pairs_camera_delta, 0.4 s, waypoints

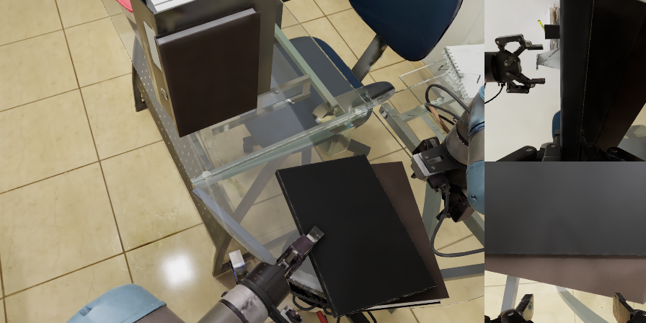R 363 67 829, 0 52 86, -30 -81 49, 87. L 137 143 814, 69 -54 48, -14 55 82, 18. Camera 871, -1 -52 -86

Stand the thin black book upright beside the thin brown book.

R: position x=+0 y=+0 z=+0 grip=+1 | L: position x=+0 y=-10 z=-16 rotation rx=+0.4 ry=+0.4 rz=-0.4 grip=-17
